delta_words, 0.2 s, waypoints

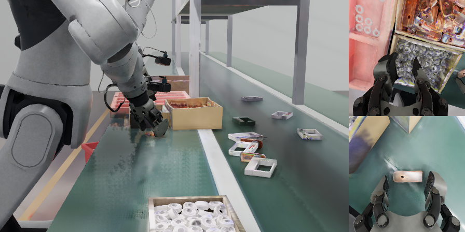R -63 295 1263, 32 87 38, 76 0 -65, 77. L -82 226 1479, 39 91 14, 37 -1 -93, 27. Camera 309, 0 19 98, 100 0 0

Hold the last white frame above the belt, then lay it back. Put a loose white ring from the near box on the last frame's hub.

R right 4 up 23 near 1 tipaway 0 open 1 L right 0 tipaway 0 close 1
